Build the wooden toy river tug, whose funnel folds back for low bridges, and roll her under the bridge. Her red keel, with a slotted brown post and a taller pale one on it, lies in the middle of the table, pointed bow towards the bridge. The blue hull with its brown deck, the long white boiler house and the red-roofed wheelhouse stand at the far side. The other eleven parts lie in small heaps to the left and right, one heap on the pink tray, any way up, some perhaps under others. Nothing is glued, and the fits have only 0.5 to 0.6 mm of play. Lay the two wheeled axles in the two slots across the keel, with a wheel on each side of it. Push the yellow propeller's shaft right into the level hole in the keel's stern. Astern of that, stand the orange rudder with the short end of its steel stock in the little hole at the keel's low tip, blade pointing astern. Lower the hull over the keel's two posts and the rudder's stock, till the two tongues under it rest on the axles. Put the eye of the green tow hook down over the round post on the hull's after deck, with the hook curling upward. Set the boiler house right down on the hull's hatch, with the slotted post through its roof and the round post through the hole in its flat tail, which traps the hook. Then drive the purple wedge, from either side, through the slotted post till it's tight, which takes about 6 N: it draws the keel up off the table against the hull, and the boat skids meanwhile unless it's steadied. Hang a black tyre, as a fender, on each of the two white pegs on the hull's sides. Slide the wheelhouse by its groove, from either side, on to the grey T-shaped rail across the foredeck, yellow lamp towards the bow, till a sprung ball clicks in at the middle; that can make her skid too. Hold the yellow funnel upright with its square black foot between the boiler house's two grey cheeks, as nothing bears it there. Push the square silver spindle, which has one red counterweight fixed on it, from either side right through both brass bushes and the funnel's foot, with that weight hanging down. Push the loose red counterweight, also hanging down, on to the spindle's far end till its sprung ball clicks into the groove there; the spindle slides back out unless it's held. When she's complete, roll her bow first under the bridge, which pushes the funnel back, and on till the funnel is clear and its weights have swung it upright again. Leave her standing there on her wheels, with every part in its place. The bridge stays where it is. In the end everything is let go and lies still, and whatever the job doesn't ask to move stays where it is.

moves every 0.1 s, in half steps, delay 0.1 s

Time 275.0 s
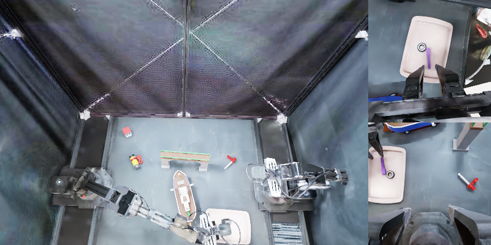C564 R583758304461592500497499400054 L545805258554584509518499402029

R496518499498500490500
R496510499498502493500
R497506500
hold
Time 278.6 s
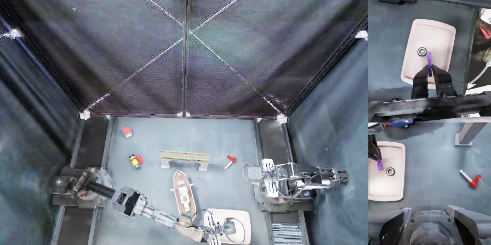C564 R583760303465594499496498400054 L550806260552585510518501402008

L501486498
hold
hold
hold
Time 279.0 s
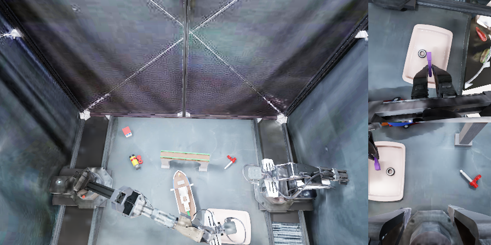C564 R583760303465594499496498400054 L550803260554584510518500402008

hold
hold
hold
hold
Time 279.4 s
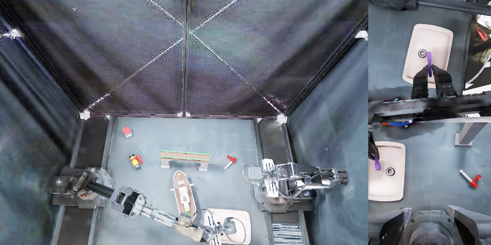C564 R583760303465594499496498400054 L550803260554584510518500402008

hold
L515462494498504493492
L527424489496508486492
L538388485495514481492
L539368480496520479492
L531374487502528481492
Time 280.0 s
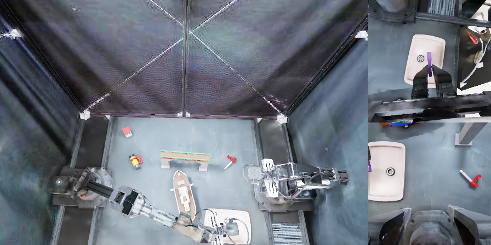C564 R583760303465594499496498400054 L554791257560580505512498401008

L525382495505534484492
L511408499510536490492
L502428504514538496492
L492448504516538500492
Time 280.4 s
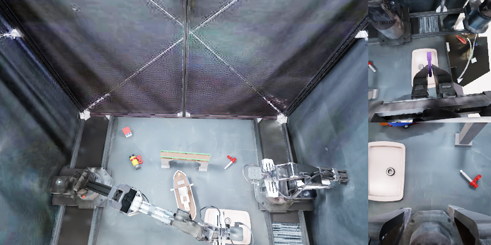C564 R583760303465594499496498400054 L557774255566575496489504401008

L489458504514538501492
L483470505515538504492
L477486507515538507492
L471496507515538510492
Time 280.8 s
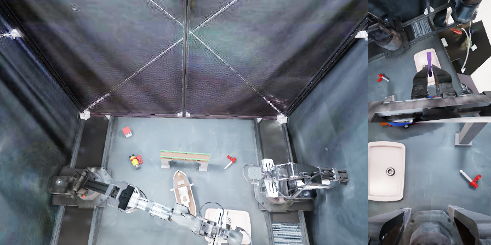C564 R583760303465594499496498400054 L554767255563577488465514407008

L469500506515538510492
L465506505515538510492
L462510505514538511492
L461512507512538510492
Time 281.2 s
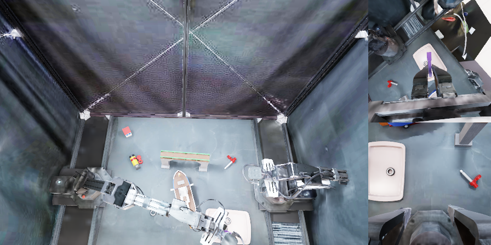C564 R583760303465594499496498400054 L549767255555581483442522421008

L459514506511538512492
L458516504510540510492
L455518502510540510492
L452520502507540511492
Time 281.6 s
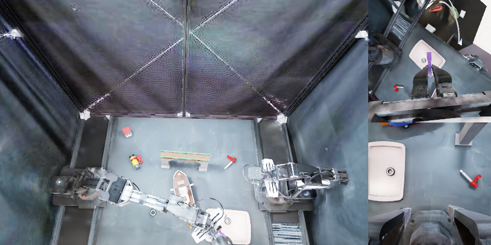C564 R583760303465594499496498400054 L541768256546586477423526441008

L452524502507540511492
L450524501504542511492
L448526501502542510492
L446528500501540511492
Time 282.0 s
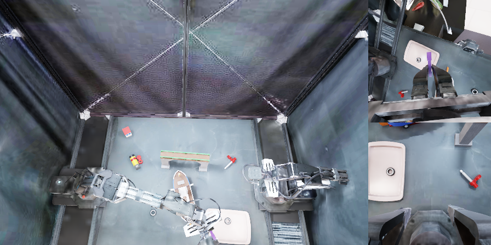C564 R583760303465594499496498400054 L533771256535589472410525465008

L443530500500540510492
L440534498498542512492
L440536498496542512492
L437538498494542511492
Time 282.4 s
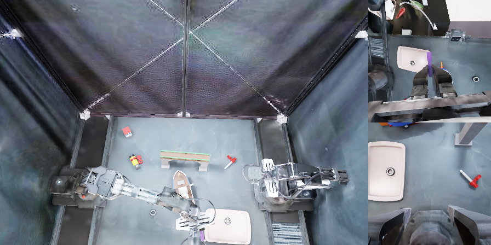C564 R583760303465594499496498400054 L523775256523591466403522492008

L436540497493540512492
L431542496490540512492
L427548495490540512492
L426552497489540514492
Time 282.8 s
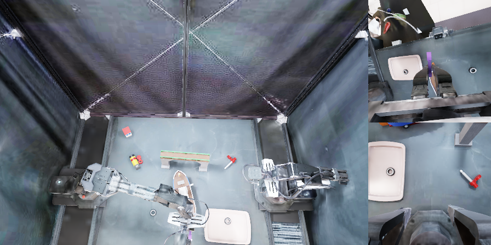C564 R583760303465594499496498400054 L512780255510591460403519518008

L424554495487538516492
L444542496489524514492
L448546497487520516492
L443554498487522516492
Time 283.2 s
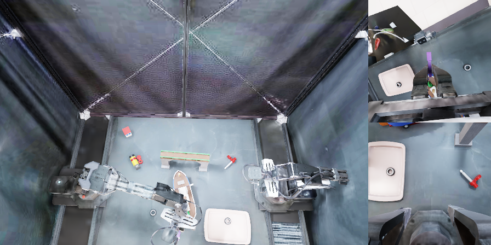C564 R583760303465594499496498400054 L501787255497589455409516538008

L439558499488520518492
L440564498488516521492
L440570501491512524492
L445574502493510525492
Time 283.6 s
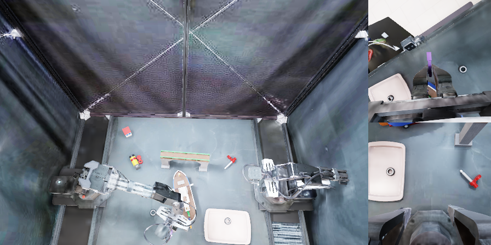C564 R583760303465594499496498400054 L492794255486587452413512548008

L456568500494508523492
L463564501495504522492
L469560500495502519492
L472558500496502517492
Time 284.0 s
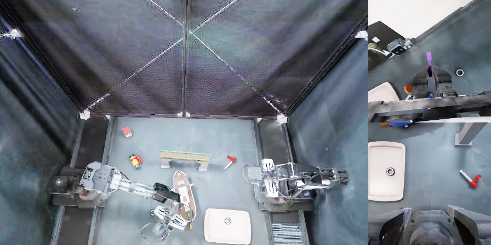C564 R583760303465594499496498400054 L486801255477584452415507552008

L474554500497502516492
L477548500497500516492
L480540499496500515492
L484540497496500512492
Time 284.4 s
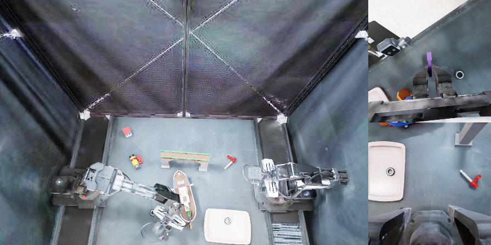C564 R583760303465594499496498400054 L484805256474584452416504554008

L486542499497500510492
L487542500497498510492
L488542498497498510492
L487538497498498512492
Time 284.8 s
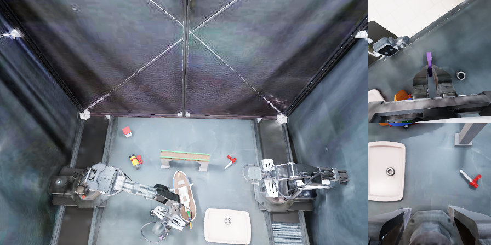C564 R583760303465594499496498400054 L484807256474583452416505554008

L486532499498498512492
L486530499498500512492
L486528499497500510492
L486528499497500510492
L486526499497500510492
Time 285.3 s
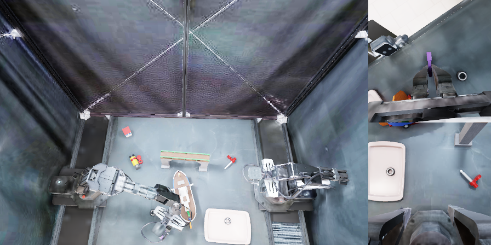C564 R583760303465594499496498400054 L484809256473583451416504554008

L490520500498498509492
L493512499498500506492
L497504500
L497502500
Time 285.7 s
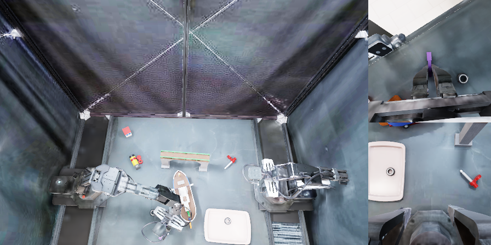C564 R583760303465594499496498400054 L482812255470582451415502553008

hold
hold
hold
L500500500500500500517
L500500500500500500517
